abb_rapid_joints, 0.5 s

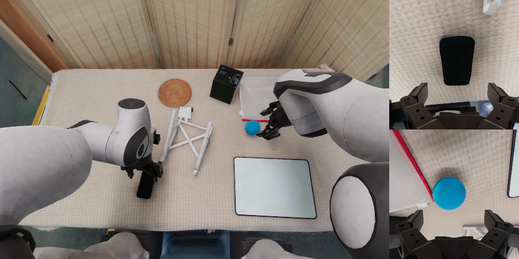R joints 0 10 -6 -141 53 141 9, 477 -236 97, 11 47 -87, -96 26 2, 84. L joints -4 -3 -7 -159 -2 129 -46, 256 194 80, -44 6 -89, -15 -99 0, 81. Camera 134 -11 867, 37 3 -93, 4 -100 -2
T_ROB_R: MoveAbsJ [-0.1,9.9,-6.4,-140.8,53.3,141.2,9.0], vmax, fine, tool0;
T_ROB_R: g_MoveTo 84.3;
T_ROB_L: MoveAbsJ [-3.8,-3.1,-7.5,-159.1,-2.3,129.4,-45.8], vmax, fine, tool0;
T_ROB_L: g_MoveTo 81.2;

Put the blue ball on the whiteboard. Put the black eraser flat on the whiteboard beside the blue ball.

T_ROB_R: MoveAbsJ [-0.3,10.6,-5.4,-140.7,53.7,143.6,8.5], vmax, fine, tool0;
T_ROB_L: MoveAbsJ [-4.0,-3.6,-7.4,-159.8,-2.4,131.1,-46.4], vmax, fine, tool0;
T_ROB_L: g_MoveTo 81.1;
